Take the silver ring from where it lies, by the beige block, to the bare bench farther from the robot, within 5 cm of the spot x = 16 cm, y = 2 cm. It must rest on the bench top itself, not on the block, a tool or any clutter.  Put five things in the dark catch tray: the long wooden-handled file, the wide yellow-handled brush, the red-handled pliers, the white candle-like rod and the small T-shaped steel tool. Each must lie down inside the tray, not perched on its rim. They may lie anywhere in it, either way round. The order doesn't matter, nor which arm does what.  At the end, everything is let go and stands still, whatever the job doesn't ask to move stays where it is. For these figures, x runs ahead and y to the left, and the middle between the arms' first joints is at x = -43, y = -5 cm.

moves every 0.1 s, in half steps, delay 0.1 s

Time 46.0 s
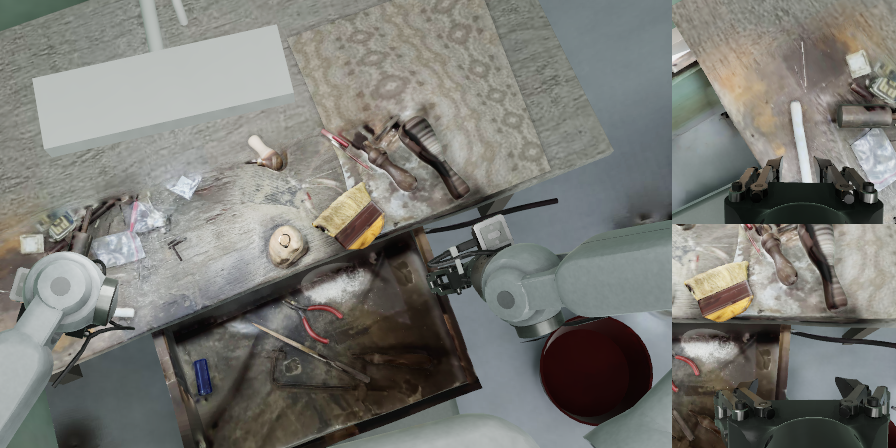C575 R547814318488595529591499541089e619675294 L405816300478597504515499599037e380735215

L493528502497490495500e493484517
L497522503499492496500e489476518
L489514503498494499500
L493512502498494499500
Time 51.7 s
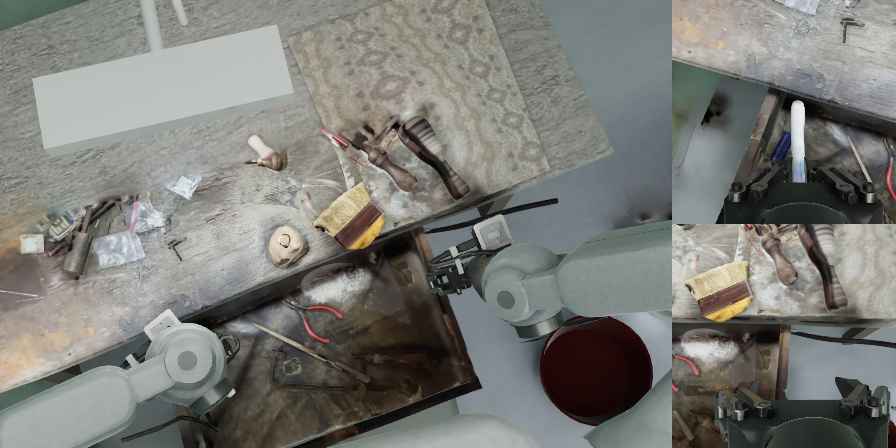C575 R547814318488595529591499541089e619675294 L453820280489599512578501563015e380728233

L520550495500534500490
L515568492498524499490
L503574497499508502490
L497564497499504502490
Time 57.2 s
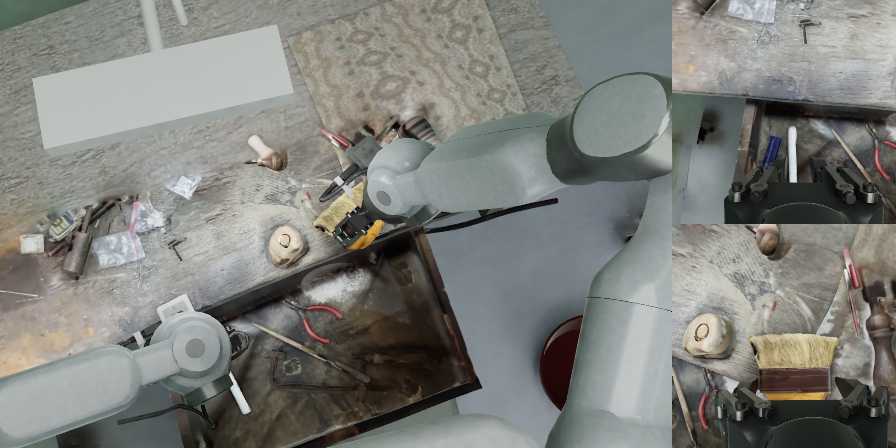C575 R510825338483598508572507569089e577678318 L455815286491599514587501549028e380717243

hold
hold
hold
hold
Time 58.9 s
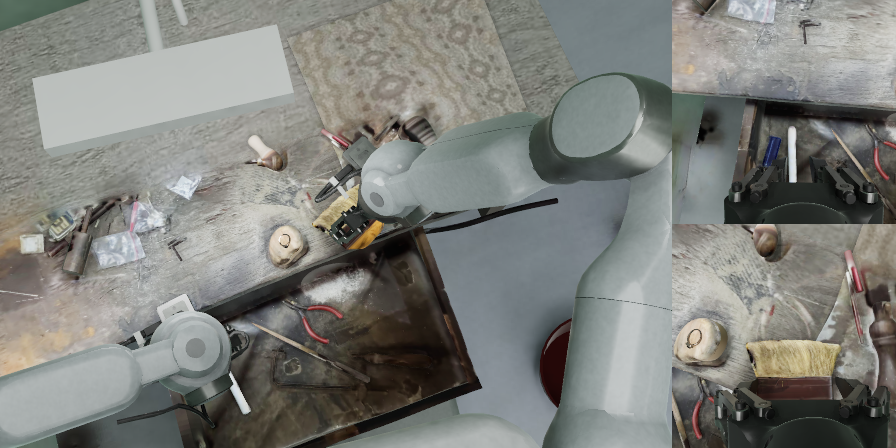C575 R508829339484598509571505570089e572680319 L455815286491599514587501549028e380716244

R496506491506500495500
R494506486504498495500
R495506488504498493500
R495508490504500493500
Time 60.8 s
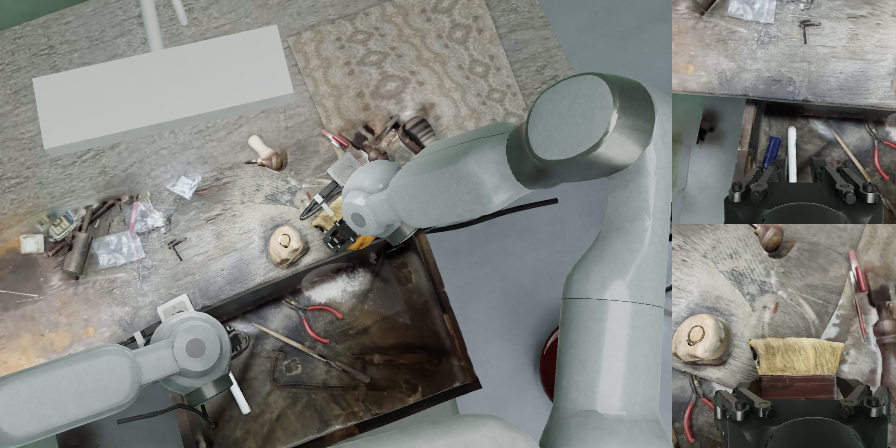C575 R508830338491598516572496570090e567680320 L455815286491599514587501549028e380716244

R503510497
R502506499
R501504496
R501504496
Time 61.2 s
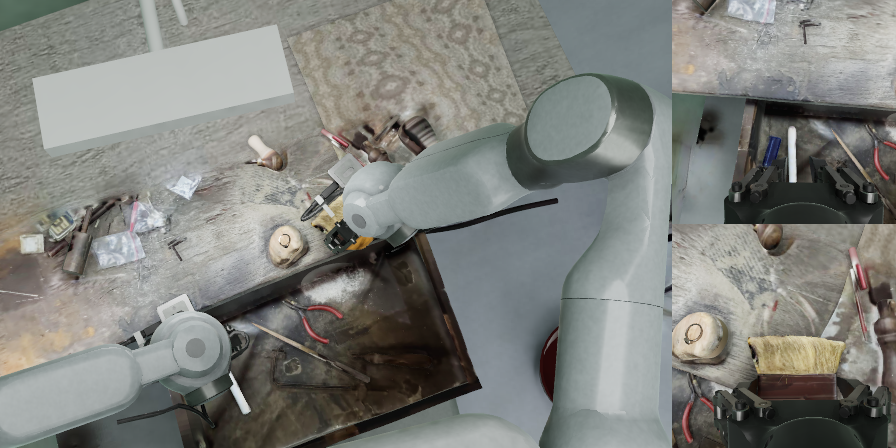C575 R508831338491598516572496570090e567681320 L455815286491599514587501549028e380716244

R501504496
R501502496
hold
R501500498502500501460
R500500500502500501460
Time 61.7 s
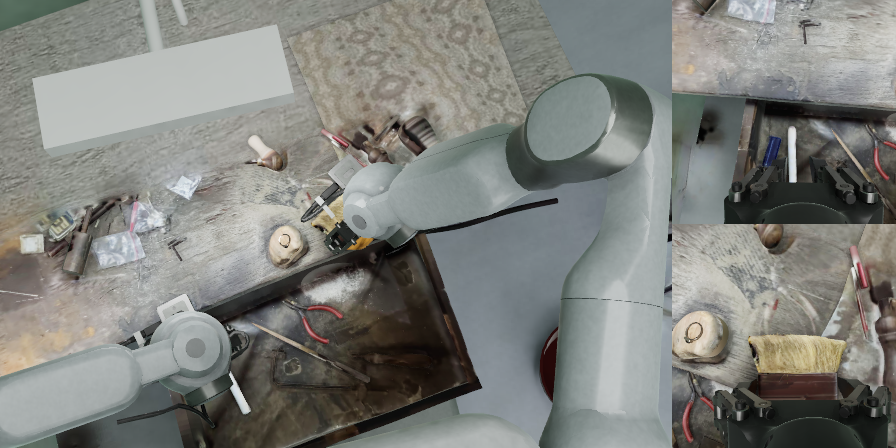C575 R508831338490598516572495569088e567681320 L455815286491599514587501549028e380716244

R501502498500500500460
R501502498500500500460
R501500498500500500460
R501490498
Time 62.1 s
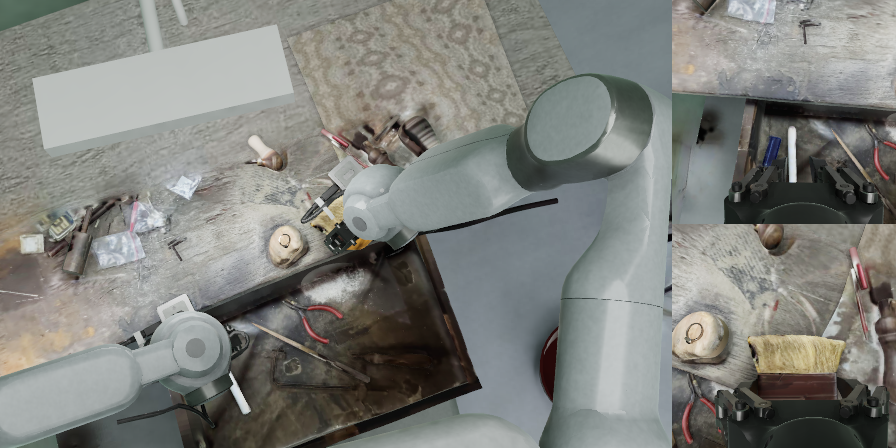C575 R508831338490598517572495570088e567681320 L455815286491599514587501549028e380716244

R501482498
R499464504
R498454508
R495466509
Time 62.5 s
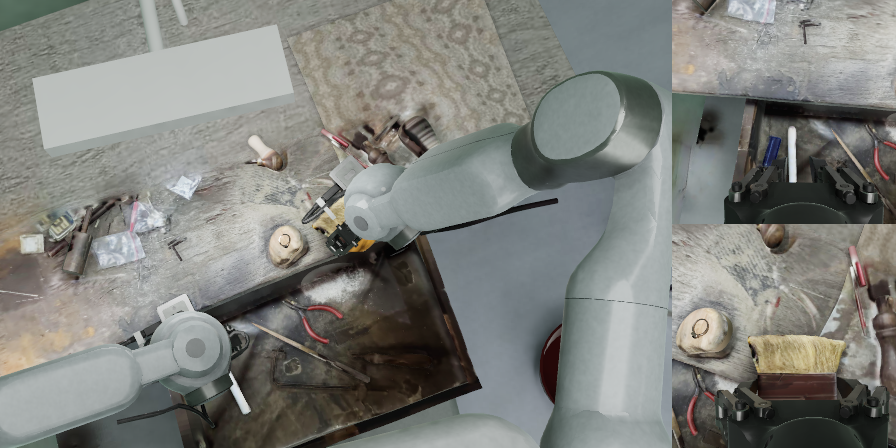C575 R509826336491598515572496570088e569678319 L455815286491599514587501549028e380716244

R495484509
R498494506
R496494505
R496494505
R497496503
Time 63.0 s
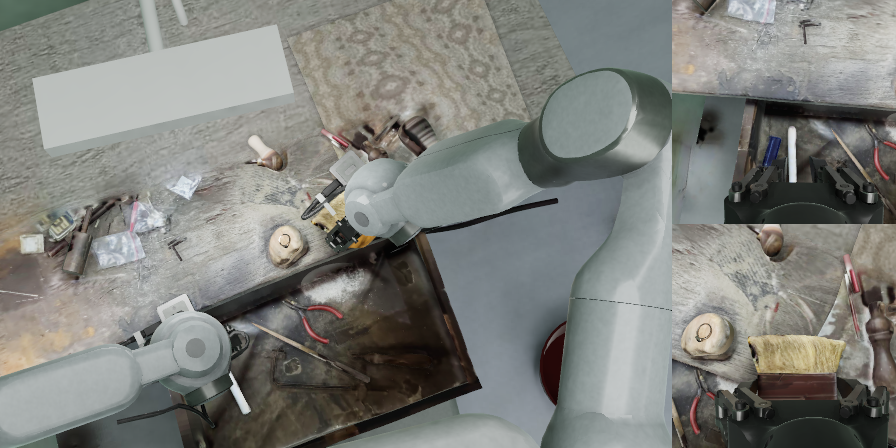C575 R509824337491598516572495570088e570676319 L455815286491599514587501549028e380716244

hold
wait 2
R510500474500510500490
R522502446499518502490
R522504438496514501490
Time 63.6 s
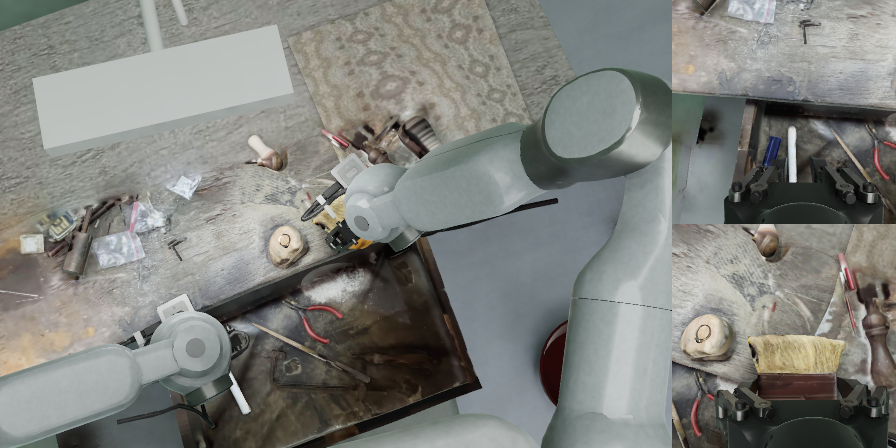C575 R510824333491598518576495564088e571676318 L455815286491599514587501549028e380716244

R525506436496514501490
R525506434498518501490
R525508434496514501490
R522518438496516501490
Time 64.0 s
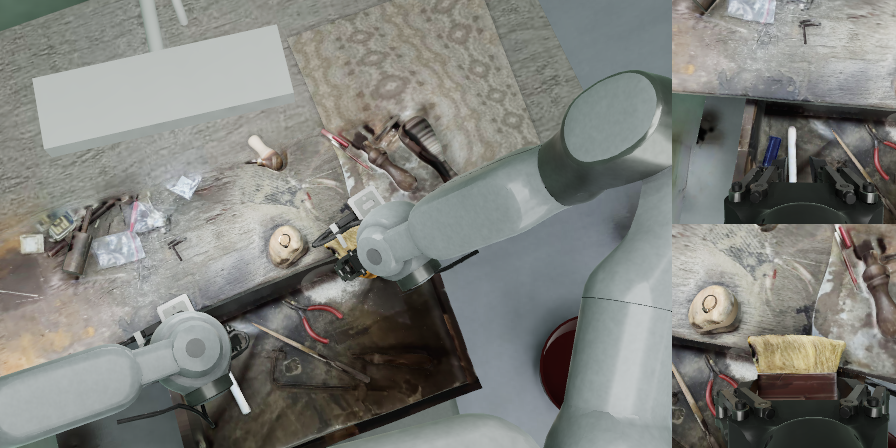C575 R515824321492598517583497556088e575679318 L455815286491599514587501549028e380716244

R527530437497522503490
R521530442495518503490
R517548463496514499490
R509566484498512499490
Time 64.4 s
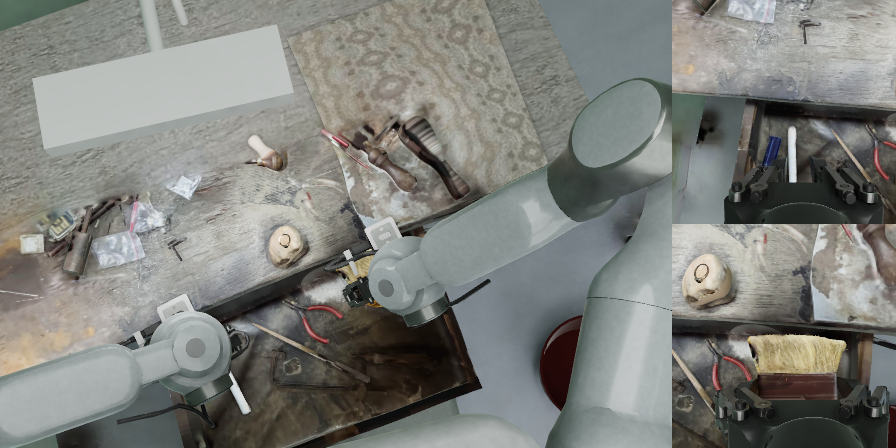C575 R518830313493598517590499544088e577685318 L455815286491599514587501549028e380716244

R504564485498508499490
R501562488
R498562491e489554501
R502558494e492550500
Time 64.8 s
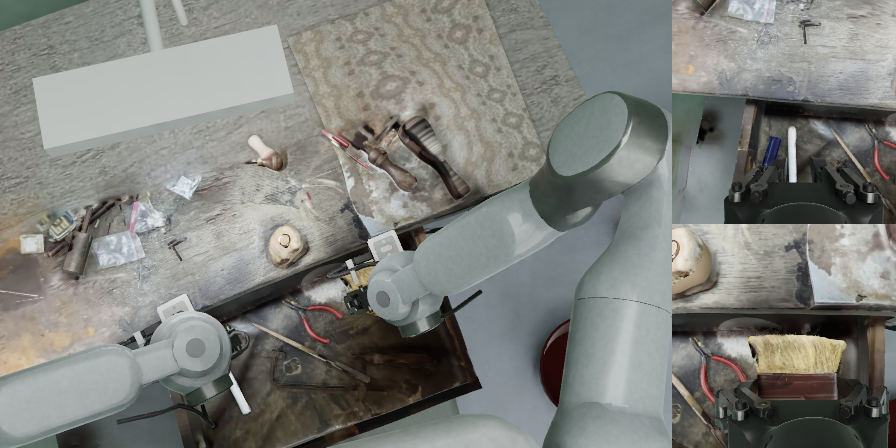C575 R519842312493598517591499541088e575694319 L455815286491599514587501549028e380716244

R502540492
R500532494
R497530497
R499528496
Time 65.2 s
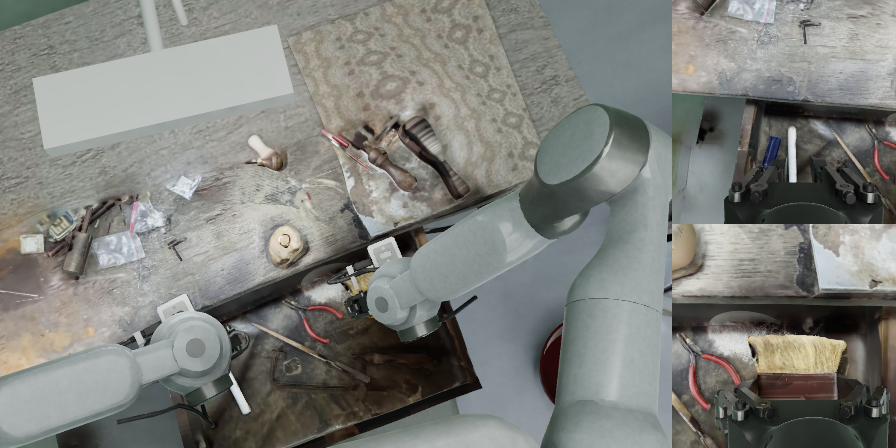C575 R519849312494598517591499541088e573701319 L455815286491599514587501549028e380716244

R499524496
R499520496
R499516498
R499514498
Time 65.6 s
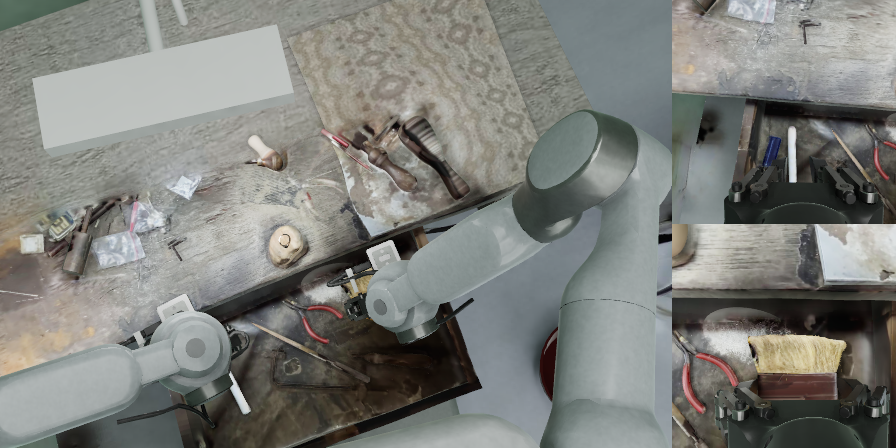C575 R519853312494598517591499541088e572704318 L455815286491599514587501549028e380716244

R499514498
R499514496
R499512496
R499510496500500500514
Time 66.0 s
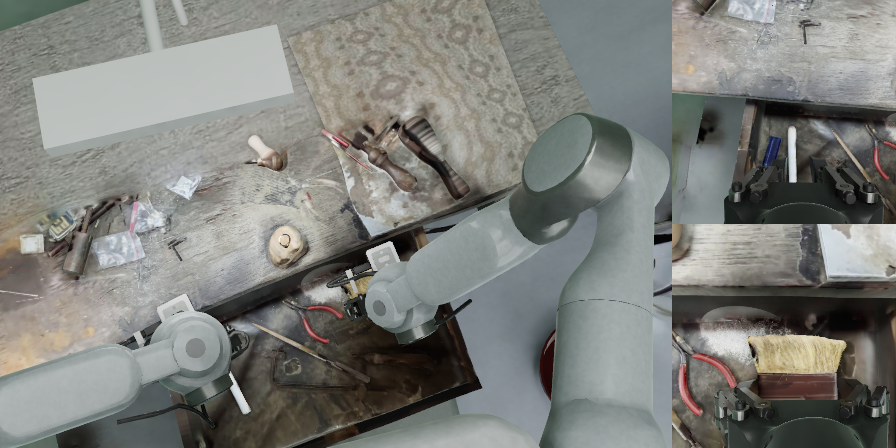C575 R519855311494598517591499541088e572705318 L455815286491599514587501549028e380716244

R499506498
R499504498
hold
hold
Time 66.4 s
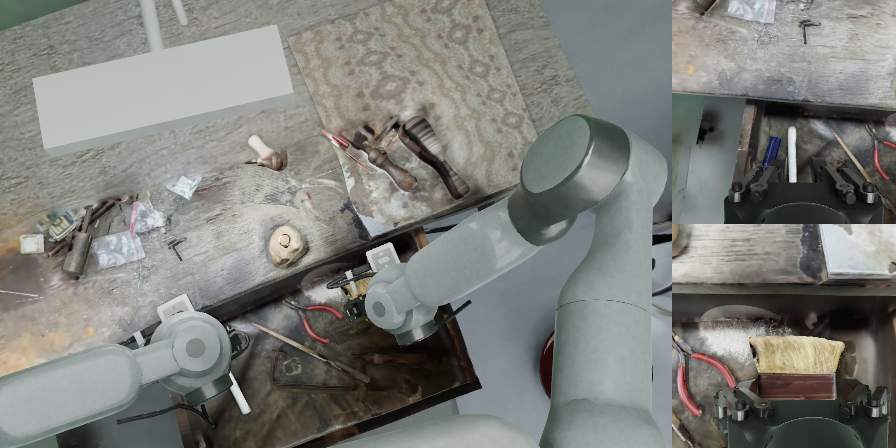C575 R519855311494598517591499541089e572705318 L455815286491599514587501549028e380716244

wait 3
R500470500 L509500519501504496505
R500440500 L520502539500508492505
R501424504 L522500552501508490500
R500450506 L510500536502504494500
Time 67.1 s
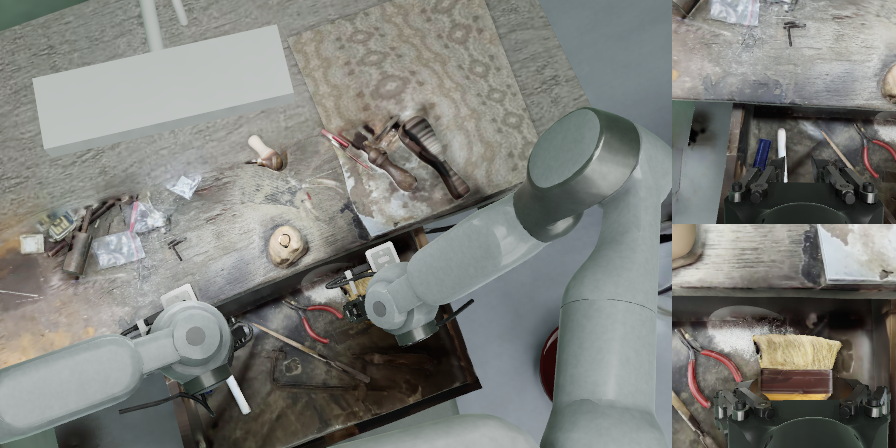C575 R519847311494598517591499541089e573700319 L459816292497599514590496544032e381716246

R500448506 L511500534502504494500
R504434501 L521500542500506492500
R500422506 L522498554501506490500e512494524
R498450506 L510498536502504494500
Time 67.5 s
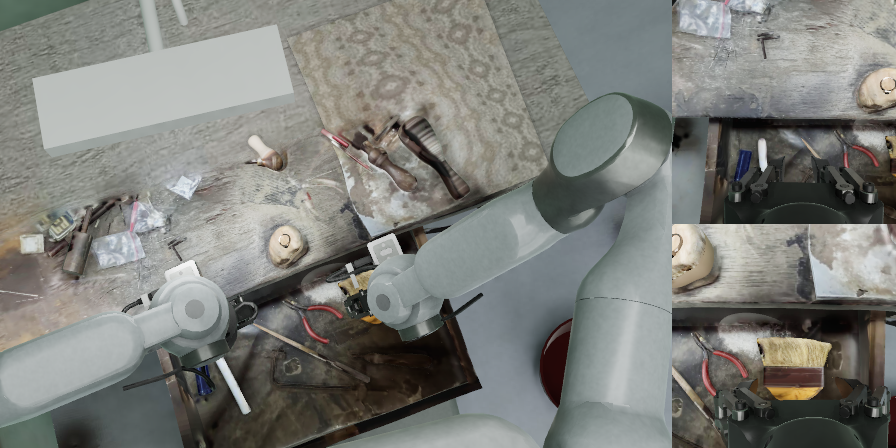C575 R519835310494598517591499541089e577691318 L463816299504599515591490540032e382716249

R502450507 L506500535501504496500
R510436503 L520502539500508492500
R508422509 L522500554501508490500
R504450507e539470486 L509500534500504494500
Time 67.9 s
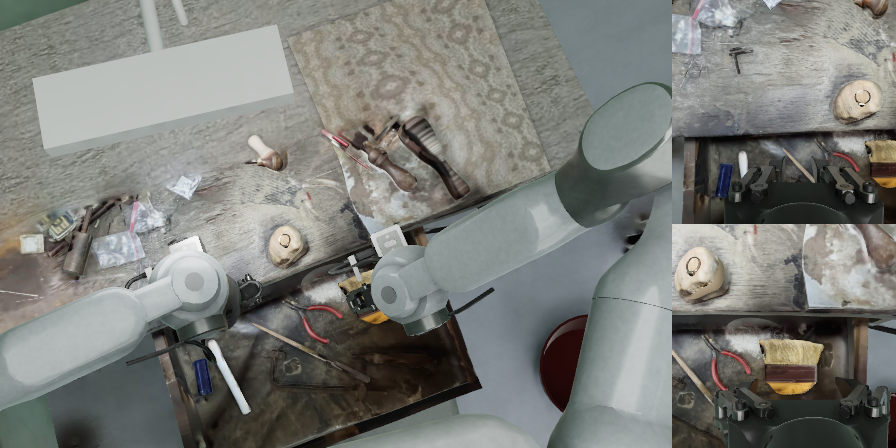C575 R520824311494598516591499541089e583683316 L467816307510598514592485536032e384716252

R525464514e554478478 L512500539502504494500e510514507
R552466513 L523500548501508490500e515520513
R556466516 L523502548501506490500
R560476517 L519502549498506491500
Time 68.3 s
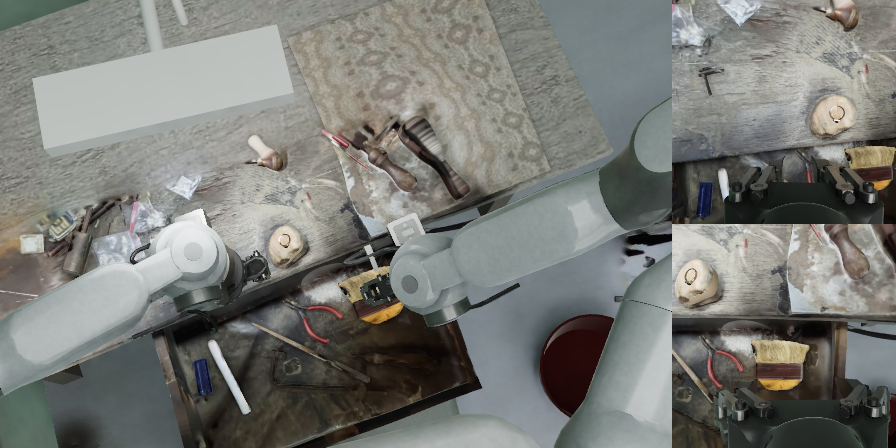C575 R527817313494598517591499541089e593677312 L471815316517597515593479531032e387718255

R561484518 L523504548499508489500
R562490516 L518500551501506490500
R538492511 L505500533
R531494507 L505506524501502498500e511512505
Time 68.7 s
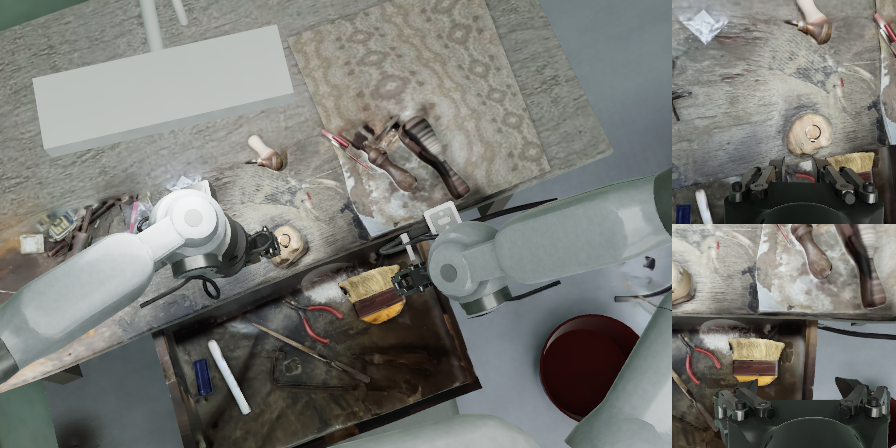C575 R538816316494598517591499541089e603673306 L475816324524596513593473527032e391719259

R529494506 L509510519e513514506
R531494507 L510514515499502496500
R525494507 L507512512
R519496506 L503510511
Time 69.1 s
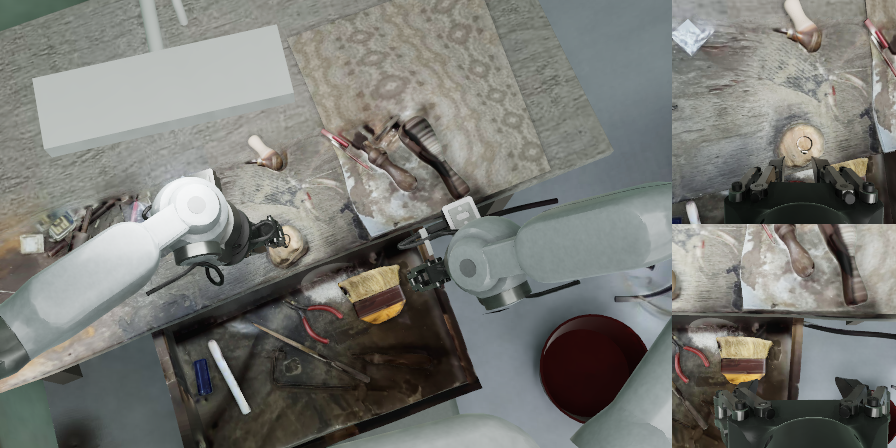C575 R543815317494598517591499541089e607672303 L477818327526596513593471525032e393721261

R515496504 L506508508501502498500
R514496502 L505506506
R513496504 L501506504
R512498501 L505506506e505492510
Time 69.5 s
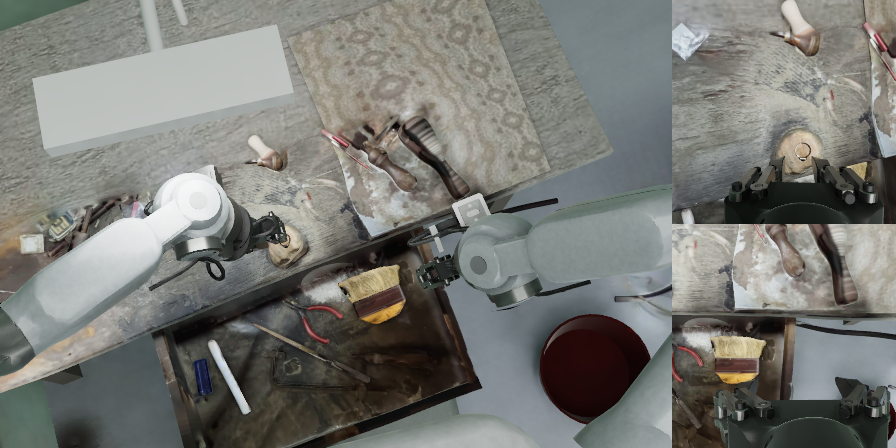C575 R545814318494598517591499541089e610671301 L478819329527595513592471524032e394721262

R512498503 L505506506499502498500e505490512
R512498503 L500504506
R508496502 L496502505
R504498501
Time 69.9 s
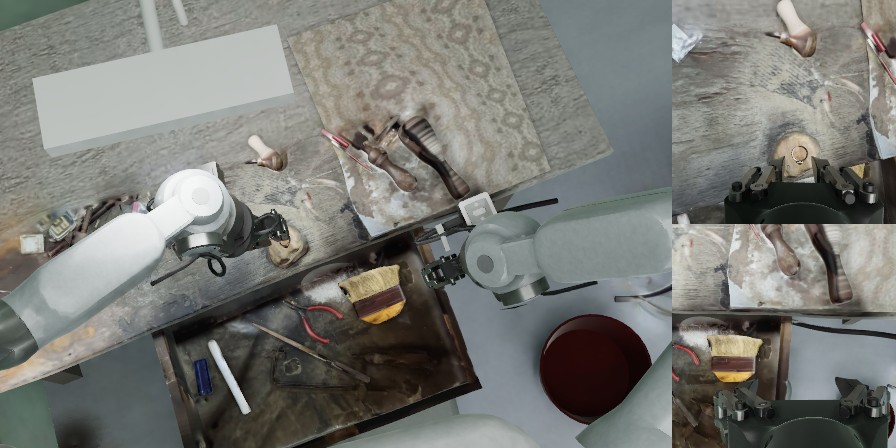C575 R547814318494598517591499541089e611671300 L479820330528595512592470524032e395721263

hold
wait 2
L502506501
L506510502
L506512502
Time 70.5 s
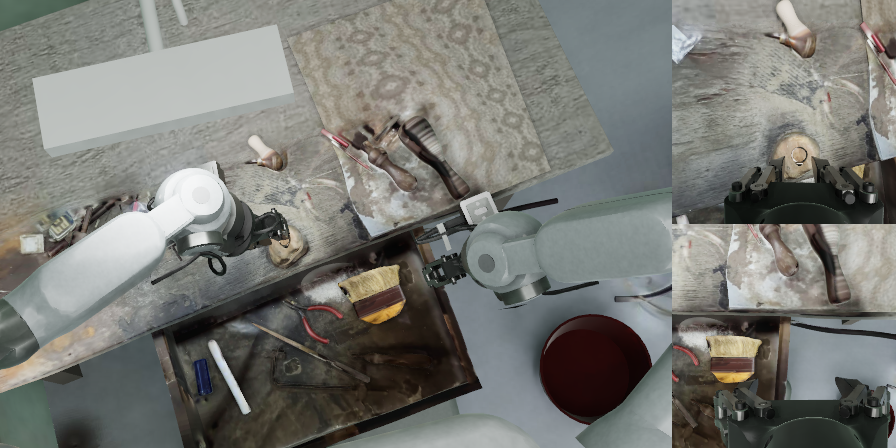C575 R547814318494598517591499541089e611671300 L479820330528595512592470523032e395721263

L502510499
L501510498
L502512499
L504514499
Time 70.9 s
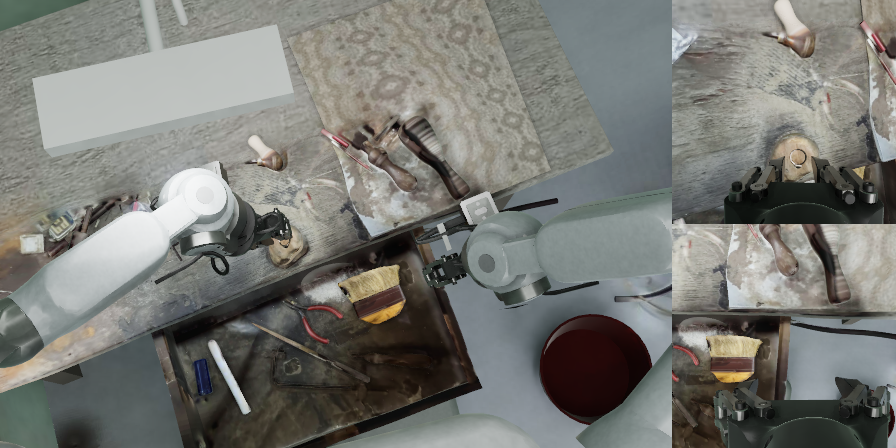C575 R547814318494598517591499541089e612671299 L480822330528595512592470523032e396721264

L502512499e504492509
L501508498e502488509
L498504501
L499504502
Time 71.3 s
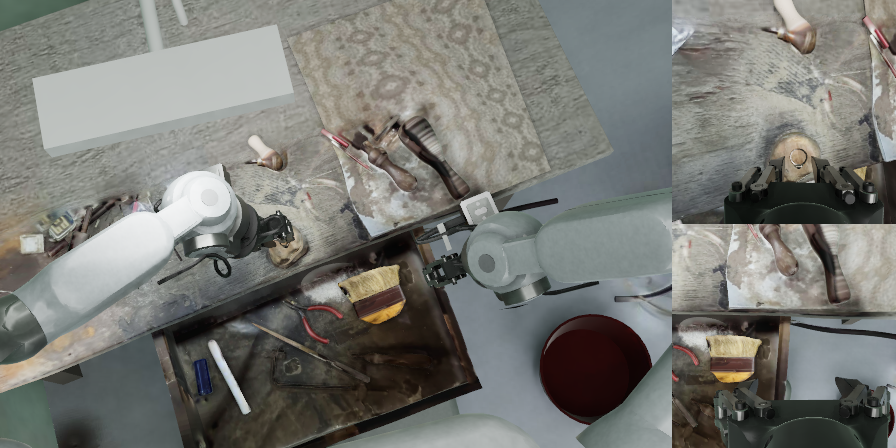C575 R547814318494598517591499541089e612671299 L480823330528595512592470523032e397721265

L501506502
L501508502
L500508500
L501508498
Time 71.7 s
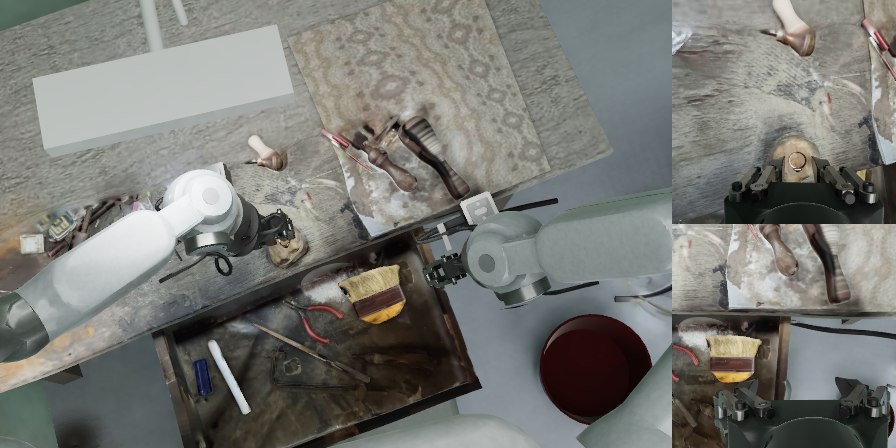C575 R547814318494598517591499541089e612671299 L481824331528595512592469523032e398721266

L501510496
L500500500
L500500500
hold
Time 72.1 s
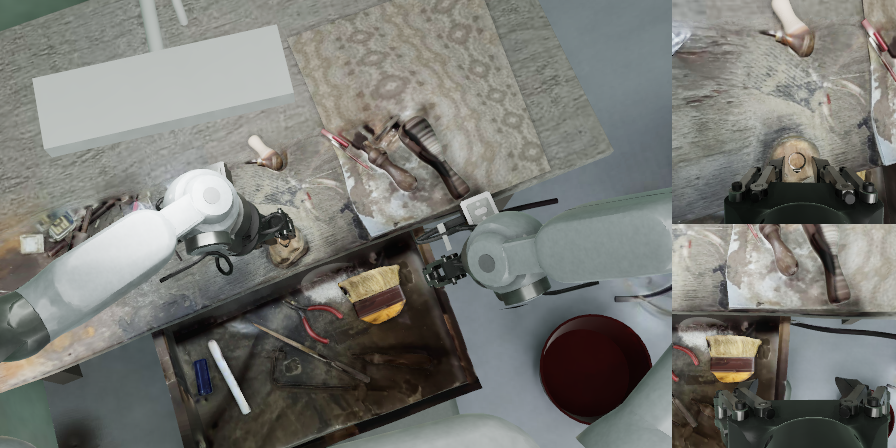C575 R547814318494598517591499541089e612671299 L481824331528595512592470523032e398721266

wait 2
L500502500
L500502500500500500468
L500502500500500500468
L501502498500500500480
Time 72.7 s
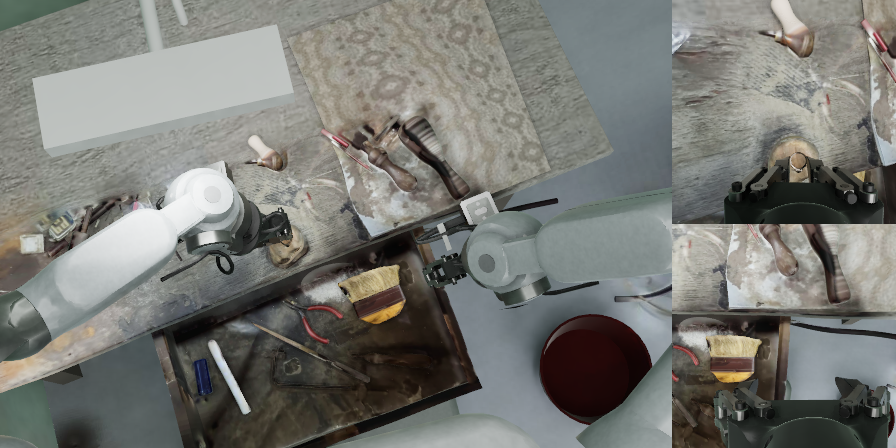C575 R547814318494598517591499541089e612671299 L481824331528595512592470523020e398721266

L501502498500500500481
L501502498500500500481
L501502498500500500481
L497492497
L495482496
L496474499
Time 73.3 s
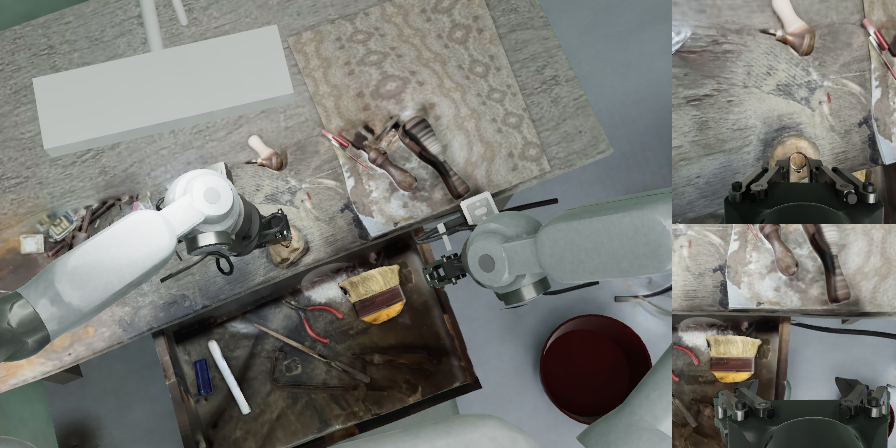C575 R547814318494598517591499541089e612671299 L481823330528595511592470524020e397720266

L498468506
L501480504
L501490504
L499496502
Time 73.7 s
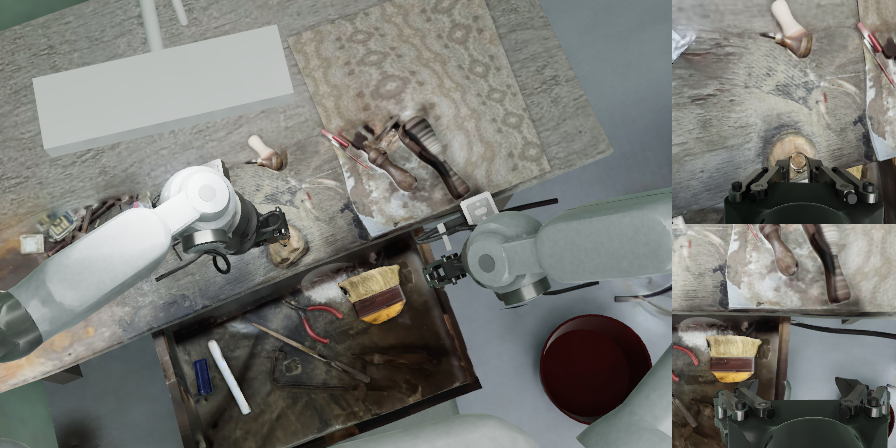C575 R547814318494598517591499541089e612671299 L481820330528595512592470523020e396719265

L499496502
L499496502
L499496504
L499496502
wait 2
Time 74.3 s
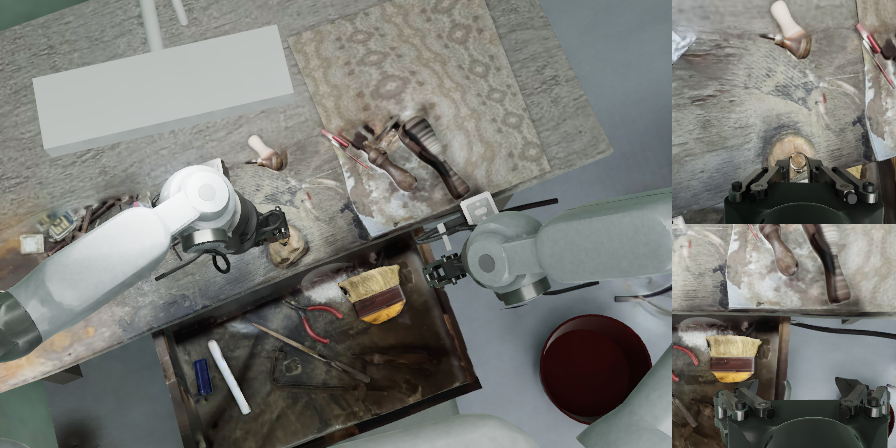C575 R547814318494598517591499541089e612671299 L480819331528595512592470523020e397718266

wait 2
L479502523498496506490
L456504543496490513490
L457504546498490514490
L460504545498490514490
L452506549496490515490
